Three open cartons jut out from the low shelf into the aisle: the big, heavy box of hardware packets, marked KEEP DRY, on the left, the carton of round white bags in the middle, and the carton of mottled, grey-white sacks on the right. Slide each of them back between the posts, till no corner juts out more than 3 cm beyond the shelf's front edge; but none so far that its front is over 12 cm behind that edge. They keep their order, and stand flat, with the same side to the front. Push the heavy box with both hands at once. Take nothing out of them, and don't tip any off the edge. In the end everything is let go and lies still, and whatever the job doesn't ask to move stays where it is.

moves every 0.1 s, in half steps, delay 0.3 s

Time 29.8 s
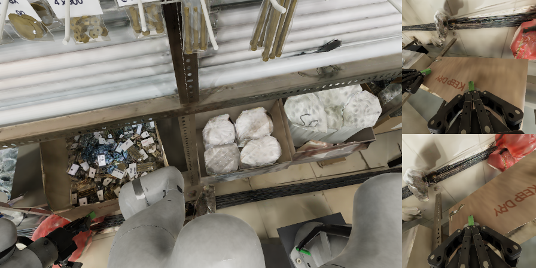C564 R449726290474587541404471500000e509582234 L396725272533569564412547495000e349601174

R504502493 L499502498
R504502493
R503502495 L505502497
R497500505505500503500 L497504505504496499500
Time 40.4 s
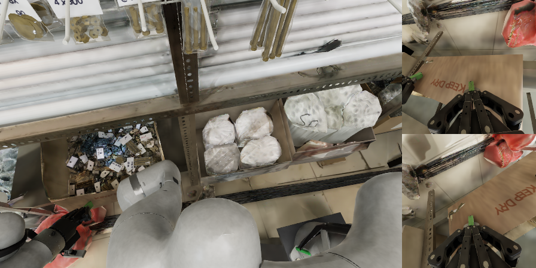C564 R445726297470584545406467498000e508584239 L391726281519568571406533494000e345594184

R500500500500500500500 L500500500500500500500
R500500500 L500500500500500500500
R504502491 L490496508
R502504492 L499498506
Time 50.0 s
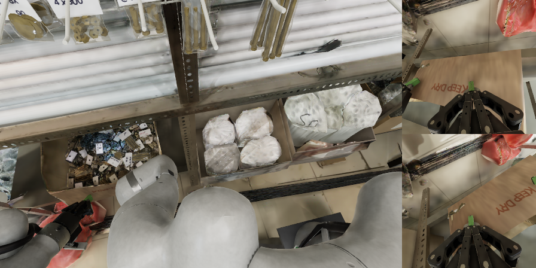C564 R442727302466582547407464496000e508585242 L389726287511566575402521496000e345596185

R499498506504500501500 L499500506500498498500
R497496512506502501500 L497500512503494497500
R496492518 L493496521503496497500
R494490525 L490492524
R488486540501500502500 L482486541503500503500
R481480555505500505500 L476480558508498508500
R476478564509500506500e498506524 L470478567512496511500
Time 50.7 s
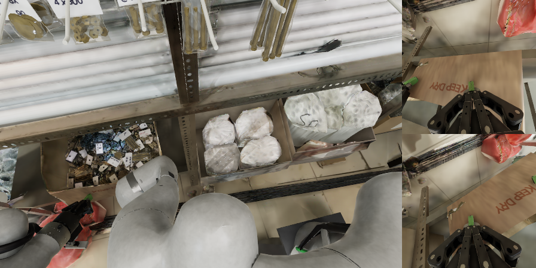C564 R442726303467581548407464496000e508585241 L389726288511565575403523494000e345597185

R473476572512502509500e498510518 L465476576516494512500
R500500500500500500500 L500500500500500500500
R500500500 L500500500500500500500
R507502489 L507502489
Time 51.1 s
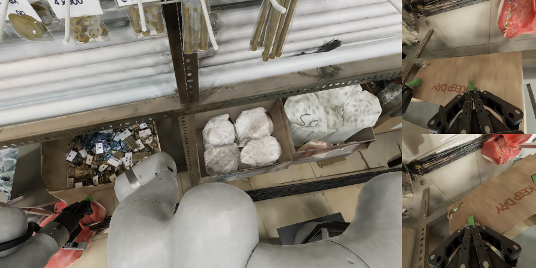C564 R442726303467582546407464496000e508585243 L389726288511566574402522495000e345596187

R502502492 L496498499
R500504500505502503500 L502500499504498499500
R495504511511504507500 L493498511509496498500
R495498519507502504500 L493496519507498497500
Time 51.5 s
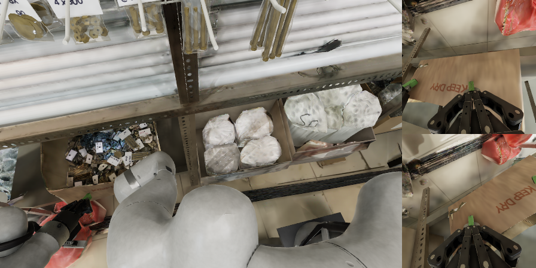C564 R442726303467583546407465496000e508585243 L388726288510566575402520495000e345596186

R493494521 L493494521
R489484537 L488488532501502502500
R483480554503500503500 L483484547506500508500e489486538
R479480563509500506500 L480482557510498511500
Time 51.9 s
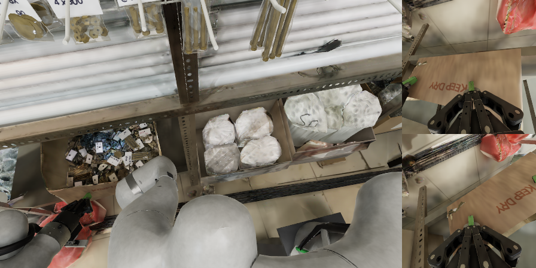C564 R442726304465580549407463496000e508586240 L388725290509563577403521494000e345598184

R475478570512500509500 L476478566512496511500
R473476578512500509500 L474478574512496509500
R500500500500500500500 L500500500500500500500
R500500500 L500500500500500500500
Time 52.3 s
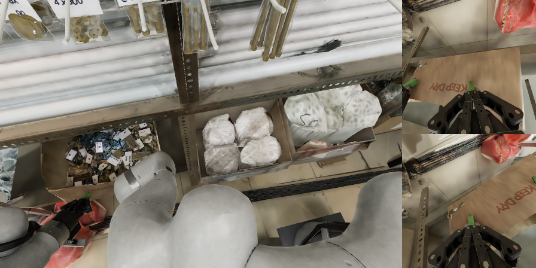C564 R442726304466582546407464496000e507586243 L388725290509565576402519496000e345596187

R493498503 L490494518
R497500505 L499500506
R503504495
R497504503505500503500 L499504506502498499500
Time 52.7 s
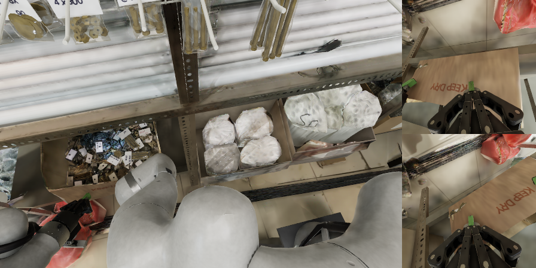C564 R442726304466581547407463496000e508585242 L387725290508565576402518495001e345596186

R495504513509502504500 L495506511505496495500
R497502520506502501500 L493502521505496497500
R494494527 L489494528
R488484542 L484486543503500503500
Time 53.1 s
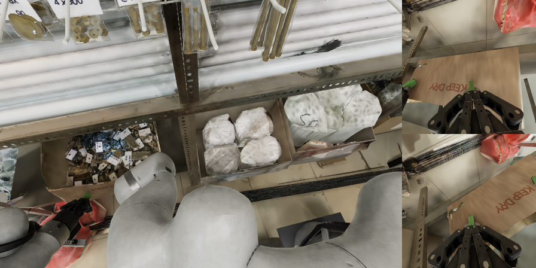C564 R442726305465581548407463495000e507585243 L387725290508564576402519495000e345596186

R482480557503500503500 L478480558507500506500
R478478565509500506500 L474478566510498509500e490490543
R477476573512500509500 L472476576512494511500e492492543
R500500500500500500500 L500500500500500500500
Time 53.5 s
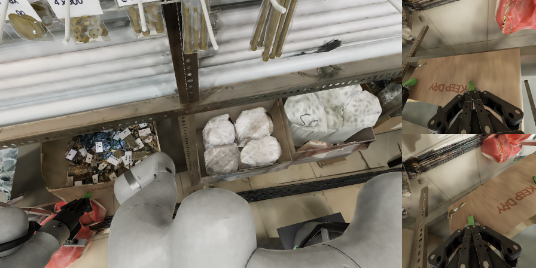C564 R442727305467582547407464496000e507587242 L387726290509565576402520495000e345597186

R500500500500500500500 L500500500500500500500
R504502493 L496502499
R504502493 L501502504
R500500500505502503500 L505504503503500497500
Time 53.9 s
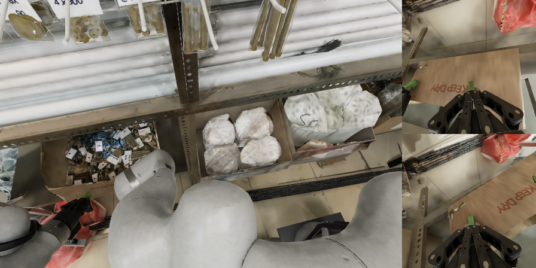C564 R441726306466582546407464496000e507586244 L387725290508565576402517495001e344595189

R497496512509504504500 L499502512507496496500
R497494520506504501500 L493498521507496496500
R494492523 L492492523
R489486537501500502500 L485486538501502502500e493488531
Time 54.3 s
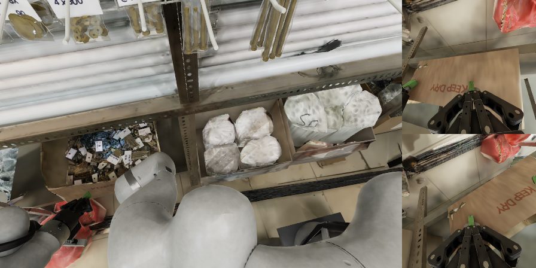C564 R442726305465580548407463495000e507586243 L387726291508564576402518495000e344596188

R482482551 L477480552504500507500e489482545
R478480558507500506500 L473478561508498508500
R475478564509500506500 L471476569512496509500
R500500500500500500500 L500500500500500500500
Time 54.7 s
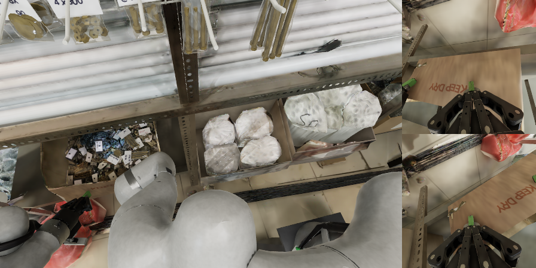C564 R442726306466581548407463496000e507587242 L387726291509564576402519495000e345597187

L500500500
R504502493 L492494517
R504502493
R503500495
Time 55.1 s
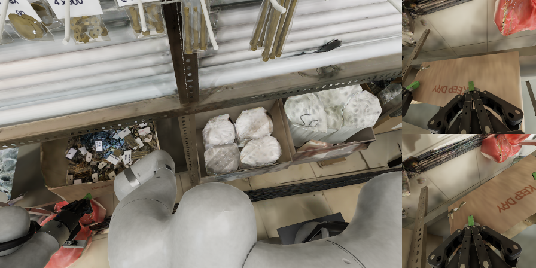C564 R441726306466582547407464496000e507586244 L387726290509566575402518496000e344595189

R497498505505500503500 L494500507506496501500
R497498514509500504500 L493500513512492503500
R496496518508500502500 L493496519510494500500
R494492525 L490490526506496501500
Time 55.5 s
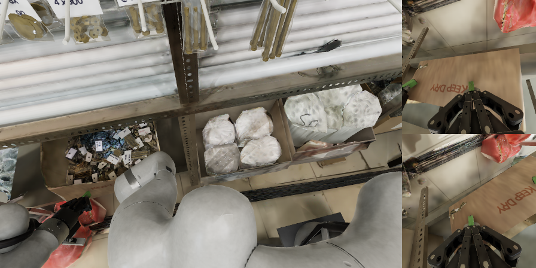C564 R442726305466581547407463496000e507586243 L386726291509565575402518496000e344595189

R488486540 L484486543503500503500
R483482555503500503500 L478480558504500507500
R479480563507500506500 L474478568508498510500e491488547
R475478572510500509500 L469476577512496511500
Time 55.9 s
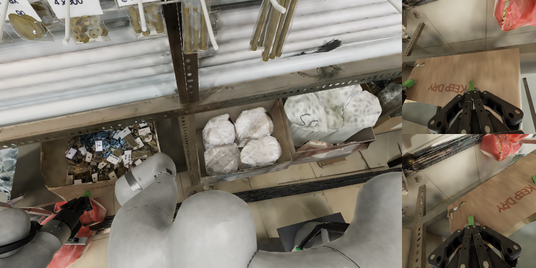C564 R441726306466580549407463495000e507587242 L386726292507563577402518494000e345598186

R475476578510500509500 L470476583512496509500
R500500500500500500500 L500500500500500500500
R500500500 L500500500500500500500
R507500489 L500496500
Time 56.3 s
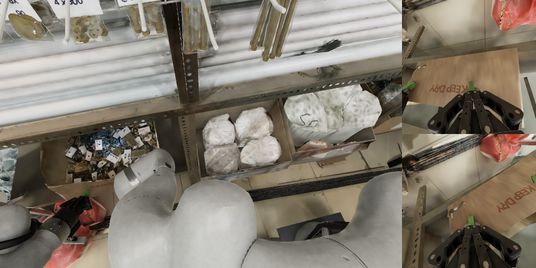C564 R441726307465581547407463495000e507586245 L385725293506564577401515495000e344595190

R504502491 L501496504
R503500497 L505502495
R496500507505502503500 L499504506503500497500
R492502515509504504500 L497506512505500495500
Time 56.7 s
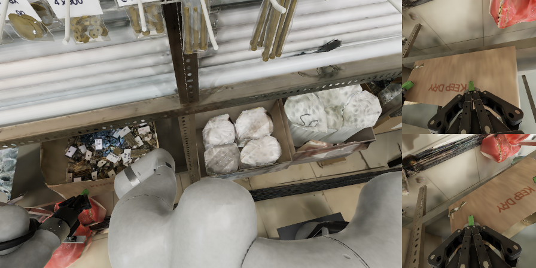C564 R441726307465581547407464495000e507586245 L385725293505563577401514495001e344596188

R491500519507502504500 L495502519505500495500
R491494522 L493494521
R489486537 L488484532501500502500
R486480550 L485482546503500505500e491482539
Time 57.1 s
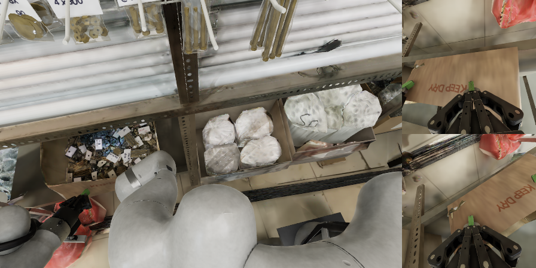C564 R441726308465579550408462495000e507586244 L385726294506562578401516495001e344597188

R482480557507500506500 L482480551506498508500
R480478565511500507500 L480480559510496509500
R479476571512500509500 L478478565513496507500
R500500500500500500500 L500500500500500500500
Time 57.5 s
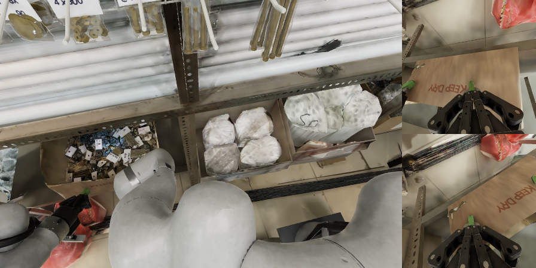C564 R440726308465581547407463495000e507587245 L384726294507564577401516496000e344596189

R500500500
R504502493 L504502491
R504502493 L504502491
R500502500505502503500 L500500500506498501500
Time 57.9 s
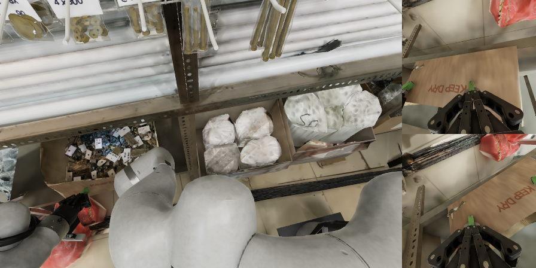C564 R440726308465581547407463495000e507586246 L384725295506563577401514496000e344595191

R495500511511502505500 L495496511510496500500
R497496522508502502500 L495494519508496500500
R494492527 L493492521
R490484543501502502500 L488486534501500502500
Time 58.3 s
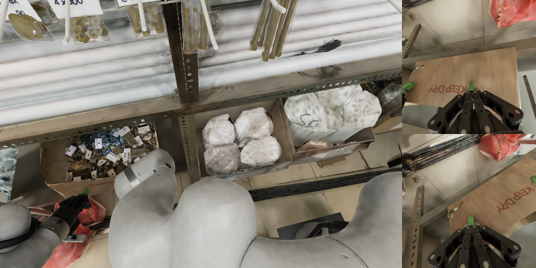C564 R440726308464580549408462494000e507586245 L384725294505562578401514495000e344596190

R485480556 L482482549503500505500e492484541
R483478564507500506500 L478480557506500508500e492488541
R479476571509500506500 L476478564508498508500
R478476577511500507500e498510524 L476476568511496505500
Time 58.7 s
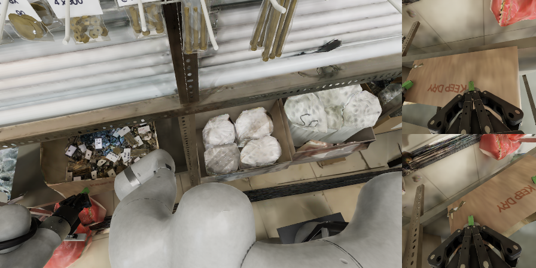C564 R440726308465580548408462495000e507587244 L384725295505562578401515495000e344597189

R500500500500500500500 L500500500500500500500
R500500500 L500500500500500500500
R493492513 L492492515
R497494512 L505502497
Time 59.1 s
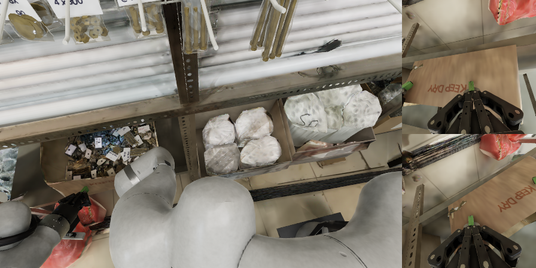C564 R441727308465581547407463495000e507587246 L384726294505563577401513496000e343595192

R502504492 L503504495
R499504494
hold
hold
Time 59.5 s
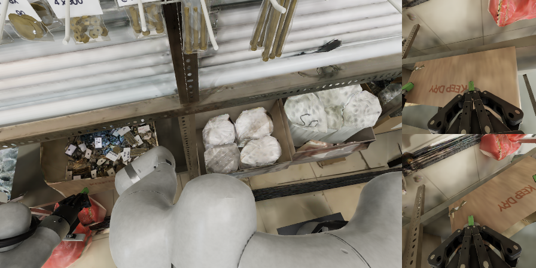C564 R440726309465581547407463495000e507586247 L383725295505563577401513496000e343594192

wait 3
R494500507506500501500 L499502506504498499500
R489500512509502504500 L495506511507496497500
R490496518507502504500 L494502515504498499500
R489490528 L491494520
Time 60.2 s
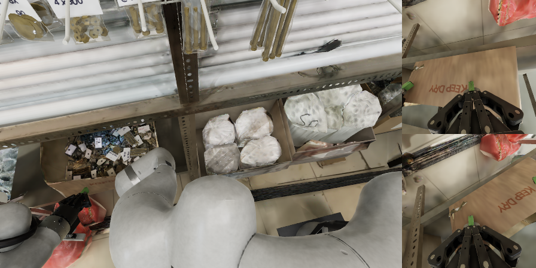C564 R440726309465580548408462495000e507587246 L384725295505562578401513496000e344595191

R489482547 L487484536501500502500
R487476565 L484480550503500505500
R484474574507500504500 L484478560507498506500
R482472584511500507500 L482476568507496504500
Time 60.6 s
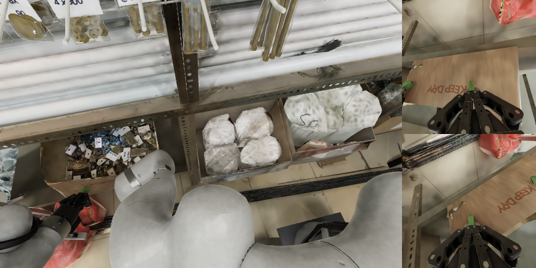C564 R439727309464579549408462495000e507588244 L383726296505561579401514495000e344598190

R500500500500500500500 L500500500500500500500
R500500500 L500500500
R502502490 L502502490
R502502490 L502500492
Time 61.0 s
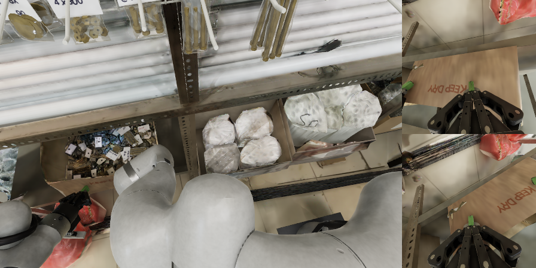C564 R439726310465581547407463495000e507588247 L383725297505562578401514495000e343596192

R500500500505500503500 L499500498504498501500
R494496515511502507500 L494498507508496502500
R495492521507502504500 L496496516506496501500
R494486527 L494492517
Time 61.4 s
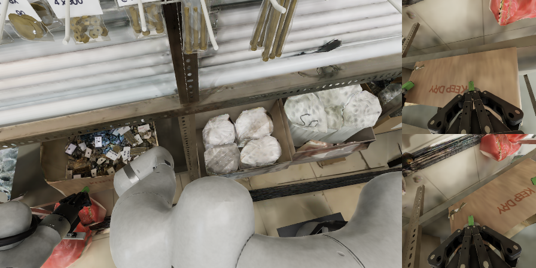C564 R439727309465581547407463495000e507588246 L383726296505562578401514495000e344597191

R490480543 L491488531
R488476561 L487482544501500502500
R486476569507500506500 L486482550505500503500
R484474576509500506500 L484480558507498504500e494490544
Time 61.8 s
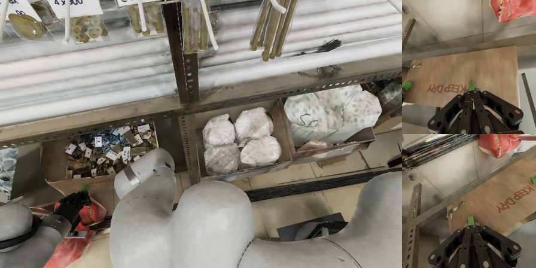C564 R439726310464579549408462495000e507588246 L383725297503561579401514494000e344598190

R500500500500500500500 L500500500500500500500
L500500500
R502502490 L502502490
R502502492 L500502490
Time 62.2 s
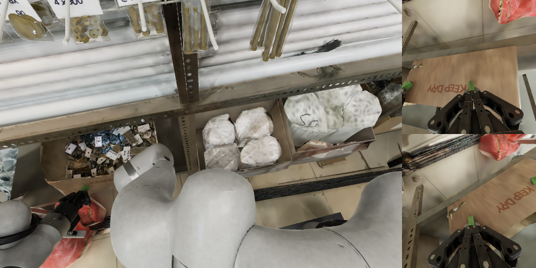C564 R439726311464581546408462495000e507587249 L383725297504562578401514495000e343596192

R501500496 L500500492
R496498507505502503500 L497498503505498503500
R495496513511502507500 L499500512507498504500
R495494519509502506500 L496498516505498503500
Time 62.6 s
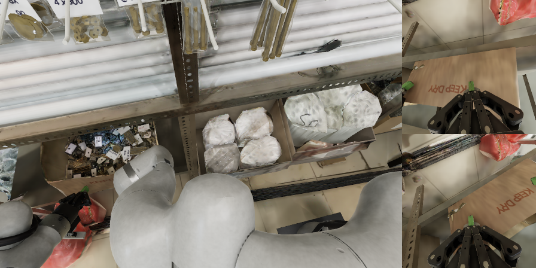C564 R439726310465581546407463495000e507588248 L383726296505562578401514495000e343595193

R495488530 L494494517
R491482545 L489488528
R488476561 L486484542
R488476569505500503500 L484482550
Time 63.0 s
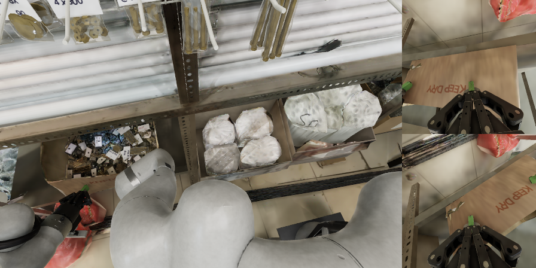C564 R438726311463578550409460494000e507588246 L383725297503560580401512494000e343597192

R486474577509500504500 L485480556505498503500
R484472583511502505500e500508527 L483480562507498504500
R500500500500500500500 L500500500500500500500
L500500500500500500500
